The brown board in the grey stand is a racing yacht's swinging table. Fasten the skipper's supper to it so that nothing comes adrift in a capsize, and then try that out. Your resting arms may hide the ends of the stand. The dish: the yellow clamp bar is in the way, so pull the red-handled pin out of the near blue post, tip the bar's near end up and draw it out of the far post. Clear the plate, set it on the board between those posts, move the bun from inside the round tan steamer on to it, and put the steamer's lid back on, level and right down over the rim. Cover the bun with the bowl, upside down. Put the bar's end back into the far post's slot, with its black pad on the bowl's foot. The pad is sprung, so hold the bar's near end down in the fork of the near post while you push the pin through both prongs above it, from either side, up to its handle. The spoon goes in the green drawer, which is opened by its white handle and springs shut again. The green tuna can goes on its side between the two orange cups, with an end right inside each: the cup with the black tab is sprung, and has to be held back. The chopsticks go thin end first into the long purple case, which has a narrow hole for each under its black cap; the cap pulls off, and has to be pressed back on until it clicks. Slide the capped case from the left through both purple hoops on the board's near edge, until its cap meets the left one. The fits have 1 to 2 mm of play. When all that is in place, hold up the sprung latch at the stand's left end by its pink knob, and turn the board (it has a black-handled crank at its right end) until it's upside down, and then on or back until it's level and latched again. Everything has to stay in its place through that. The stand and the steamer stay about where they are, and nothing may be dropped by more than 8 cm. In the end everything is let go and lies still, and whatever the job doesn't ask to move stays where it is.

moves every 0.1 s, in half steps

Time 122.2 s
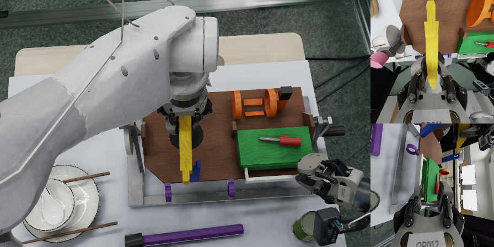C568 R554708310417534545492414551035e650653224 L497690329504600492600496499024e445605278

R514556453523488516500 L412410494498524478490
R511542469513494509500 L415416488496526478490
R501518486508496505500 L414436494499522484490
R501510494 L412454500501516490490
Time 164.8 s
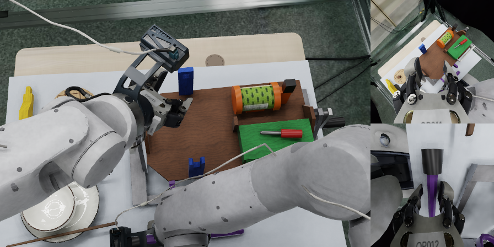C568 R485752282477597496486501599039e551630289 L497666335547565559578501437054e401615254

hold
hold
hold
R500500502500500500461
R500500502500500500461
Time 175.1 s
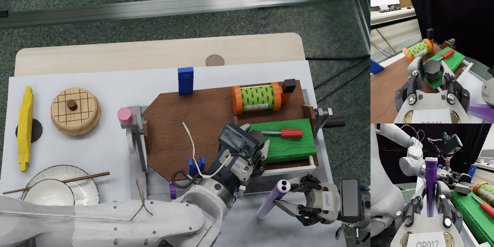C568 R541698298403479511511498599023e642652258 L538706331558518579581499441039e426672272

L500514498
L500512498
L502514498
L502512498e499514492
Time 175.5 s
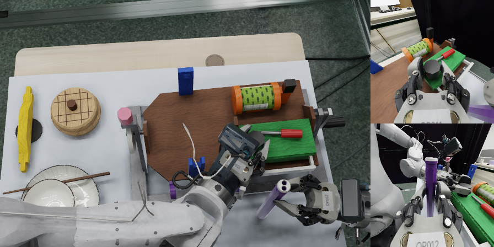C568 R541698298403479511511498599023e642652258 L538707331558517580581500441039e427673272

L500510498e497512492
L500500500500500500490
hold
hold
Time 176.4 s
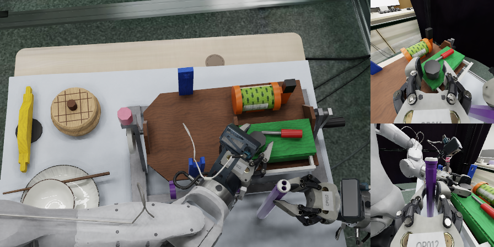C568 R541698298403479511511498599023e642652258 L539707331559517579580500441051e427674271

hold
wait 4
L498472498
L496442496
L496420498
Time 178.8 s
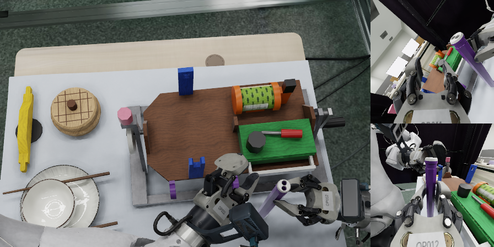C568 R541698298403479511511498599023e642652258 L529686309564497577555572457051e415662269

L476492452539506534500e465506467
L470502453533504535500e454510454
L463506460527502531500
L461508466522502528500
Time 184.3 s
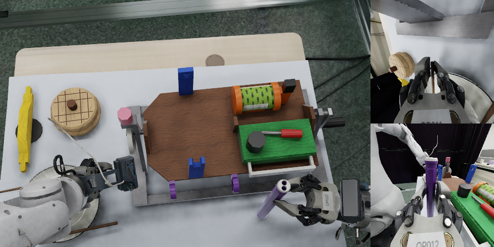C568 R541698298403479511511498599023e642652258 L453742322525581553516550415007e392643244

L487426515
L506410503501504492494
L525406486497508484494
L545400472494512477494
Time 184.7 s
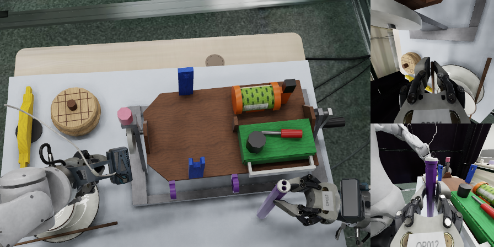C568 R541698298403479511511498599023e642652258 L456726320533581549517546413007e389638236

L556398463492514475494
L560396461492516475494
L560398459492516473494
L558398461494514473494
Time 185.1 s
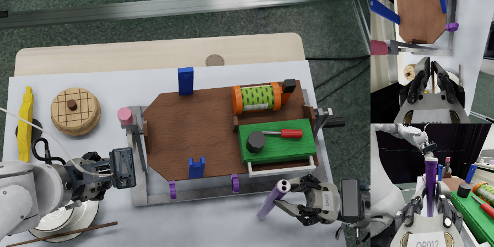C568 R541698298403479511511498599023e642652258 L467708312551577539515536408007e387635229

L558398459494514475494
L558398457492514475494
L558398457492514475494
L556400459494516475494
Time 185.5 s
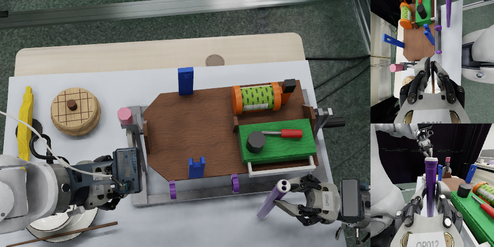C568 R541698298403479511511498599023e642652258 L479688302569567527512526404007e386633224

L558402459494516475494
L558402461492514473494
L560404461492514473494
L565408468495512471494
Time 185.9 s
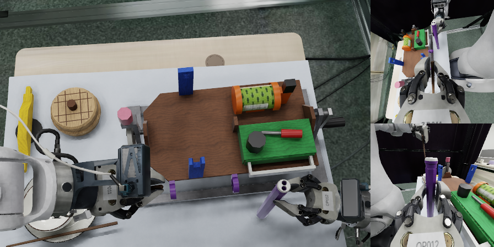C568 R541698298403479511511498599023e642652258 L492668293583553515507517402007e387632224

L569410472497510472494
L572414483497506468494e505504535
L575414489497504466494e508508543
L581420495496502461494
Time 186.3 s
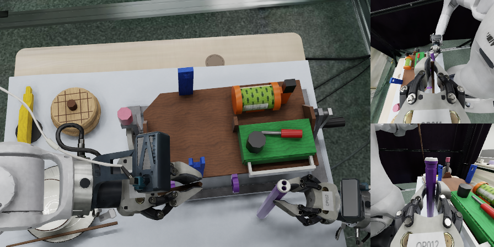C568 R541698298403479511511498599023e642652258 L509647290595528510507512401007e388632233

L584422502498500460494
L587430510496498459494
L591430516496496457494
L594432521496494455494
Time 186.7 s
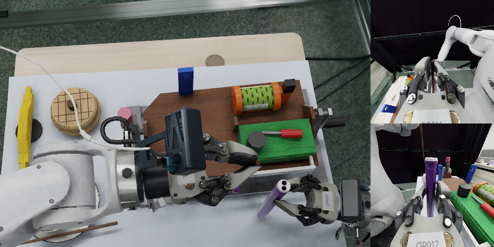C568 R541698298403479511511498599023e642652258 L528630293599496513514507401007e395633249

L594432523498492456494
L589440520498494458494
L583446518498494460494e582554594
L551484511498496476494e555550557
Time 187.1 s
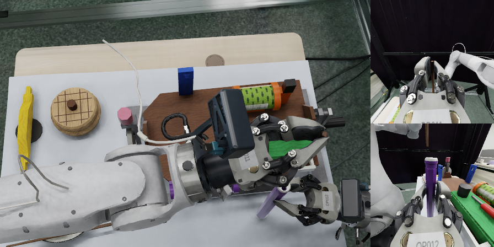C568 R541698298403479511511498599023e642652258 L543619298594470519520502402007e407639267

L524514504497500490494
L505516507
L502508502
hold
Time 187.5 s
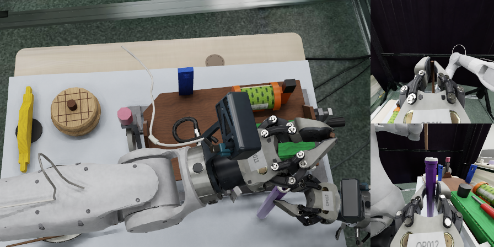C568 R541698298403479511511498599023e642652257 L546620298592466519520499402007e411642270

hold
R500496498
R500494496
R500492496
R502490496
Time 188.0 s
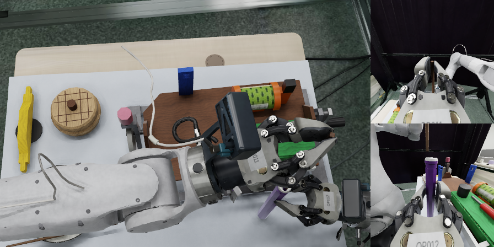C568 R541698298403479511511498599023e643651256 L546620298592466519520500402007e411642270

R500492496
R498492498
R498490498
R500486498
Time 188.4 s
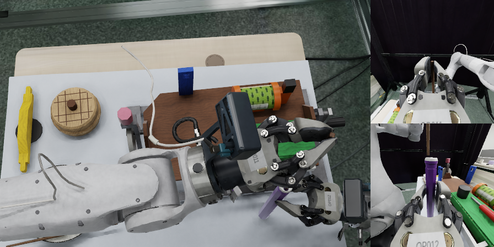C568 R541696297403479511511498599023e643651255 L546621298592466519520500402007e411642270

R500484500
R498484500
R498486498
R500486498
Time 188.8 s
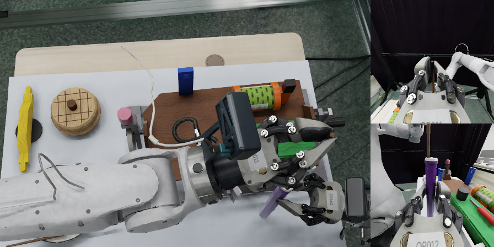C568 R541694297403480511511498599023e644651252 L546621298592466519520500402007e411642270

R500490500
R498494500
hold
hold
L500518498
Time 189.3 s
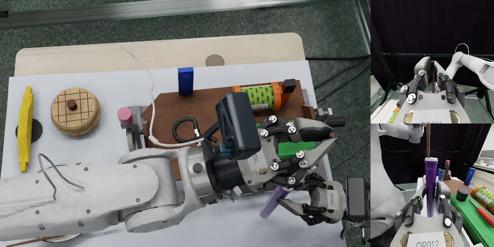C568 R541693297403479511511498599023e645651252 L546621298592466519520500402007e411643270

L500534496502500500494
L502550496
L502556498
L502570498
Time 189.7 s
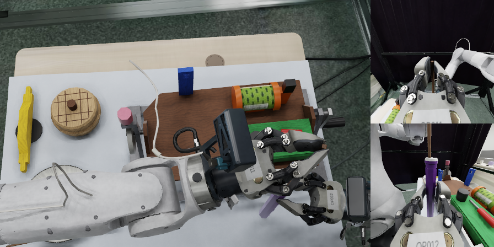C568 R541693297403479511511498599023e645651252 L546631297592465519520502402006e411647270

L500580500
L502586502e505550492
L502586500e507554493
L500586502
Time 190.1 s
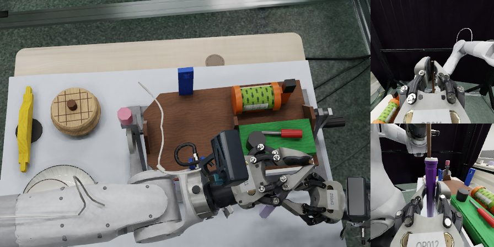C568 R541693297403479511511499599023e645651252 L546645297592465519521502402006e412655269

L500586502
L502588500
L502588500
L502568502
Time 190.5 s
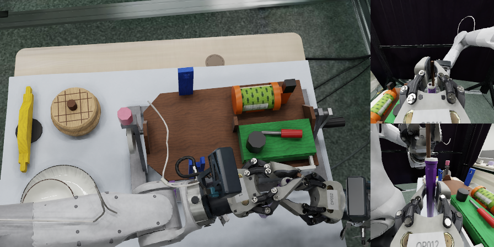C568 R541693297403479511511499599023e645651252 L546663297592465519520501402007e414663268

L502546502e507528491
L502522502e503520492
L502508502
hold
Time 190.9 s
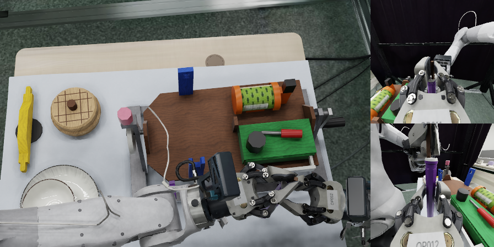C568 R541693297403479511511499599023e645651252 L546667297592466519520500402007e415666267

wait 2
L500500502502500500516
L500500502502500500516
L502500502500500500512
hold
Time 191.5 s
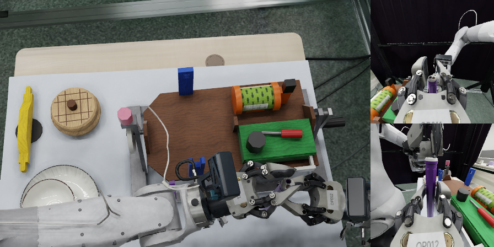C568 R541693297403479511511499599023e645651252 L546668297592466519521501402020e415666267

hold
hold
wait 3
L474492496500500502500
L451486489497500506500
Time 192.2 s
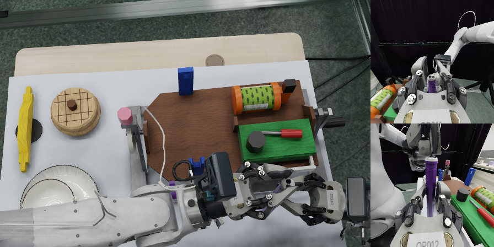C568 R541693297403479511511499599023e645651252 L545667297592466519520501402020e414665266

R502508500 L426516491494500524500
R502514502 L413548490492502541500
R500522502 L404560493492502547500
R500522502 L404556491490504547500
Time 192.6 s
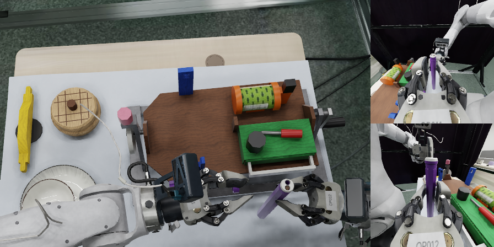C568 R541695297403479510511498599023e644651254 L526677294598496518518499402020e397652252

R502522502 L404558493490502547500e447450417
R502522504 L404558495492502547500e459460420
R502516504 L406558495492500545500
R500508502 L406558497492500547500
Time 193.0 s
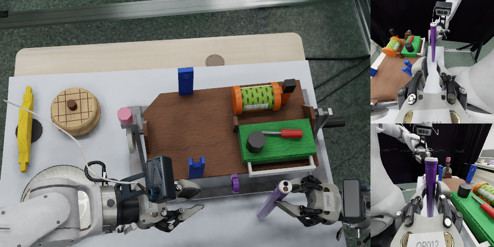C568 R541698297403479510511499599023e642652257 L508689293595528515516498401020e390644238

L410562496491500549500
L412564498494500548500
L416568496492500547500
L416570500491498549500
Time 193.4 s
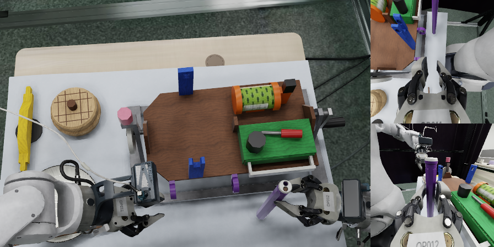C568 R541698298403479510511499599023e642652257 L488706291575565511517497401020e388639232

L420572501493498552500
L422574501493498552500
L426574499493498550500
L426576499493498552500
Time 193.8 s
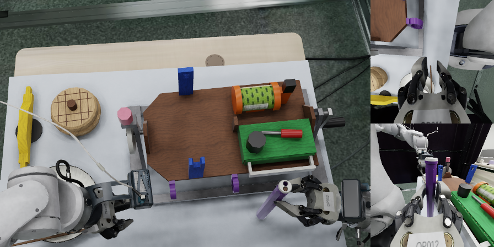C568 R541698298403479510511499599023e642652257 L470723291544590507520499402020e388639235

L432572500494498548500
L440564500494498542500e513522535
L456546498495498530500e510522523
L476530498498500518500
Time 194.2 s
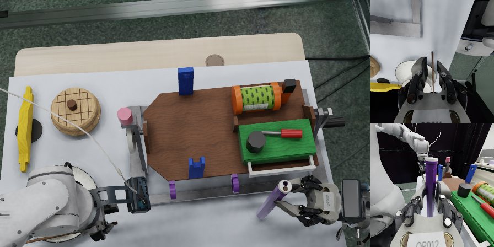C568 R541698298403479511511499599023e642652257 L459734291518598504521501402020e391642241

L488514501499500508500
L498506500
hold
hold
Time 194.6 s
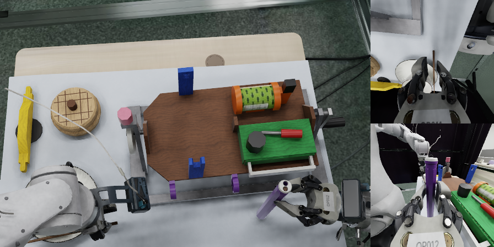C568 R541698298403479511511499599023e642652257 L458735291516599504521501402020e391643243

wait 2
L502526498
L506550499
L507550495
L504538496
